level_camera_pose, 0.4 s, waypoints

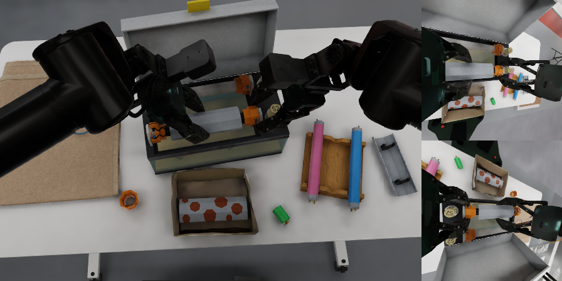R 88 681 366, -53 85 6, -17 -17 97, 41. L -21 682 347, 49 87 7, 18 -2 -98, 52. Camera 824, -1 91 41, 100 1 0
R522670341447585506483483597041 L495670337549587507518498402052

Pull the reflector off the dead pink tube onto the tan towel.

R522671341448585506483483597000 L495667337549587507518498402011
